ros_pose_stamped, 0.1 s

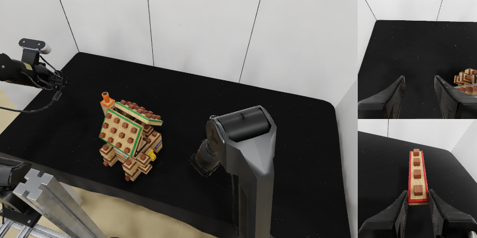R 368 -227 84, 84 -34 -42, -20 -92 34, 31. L 274 326 244, 66 2 -75, 6 -100 2, 47. Camera -133 -193 736, 60 20 -77, 32 -95 0
right_pose: {position: {x: 0.3683, y: -0.2269, z: 0.0840}, orientation: {x: 0.843, y: -0.001, z: 0.499, w: 0.199}}
right_gripper: {position: 0.0309}
left_pose: {position: {x: 0.2740, y: 0.3264, z: 0.2440}, orientation: {x: 0.936, y: 0.031, z: 0.351, w: 0.000}}
left_gripper: {position: 0.0471}

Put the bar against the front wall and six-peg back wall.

right_pose: {position: {x: 0.3717, y: -0.2208, z: 0.0885}, orientation: {x: 0.836, y: 0.049, z: 0.504, w: 0.211}}
right_gripper: {position: 0.0000}
left_pose: {position: {x: 0.2963, y: 0.3058, z: 0.2473}, orientation: {x: 0.942, y: -0.003, z: 0.335, w: 0.018}}
left_gripper: {position: 0.0472}
